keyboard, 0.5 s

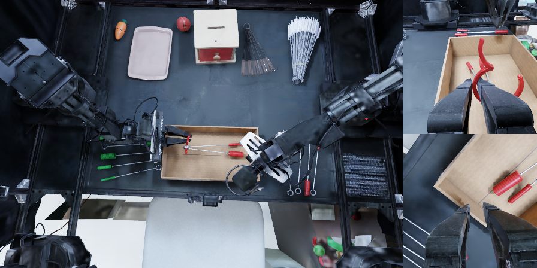R 151 729 96, -14 99 -5, -69 -6 72, 13. L -48 737 175, 99 10 -4, -4 -1 -100, 5. Camera 831, -1 97 25, 100 1 0

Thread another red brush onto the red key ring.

R> d107 f45 s32 i5 q35 l5 L> x5
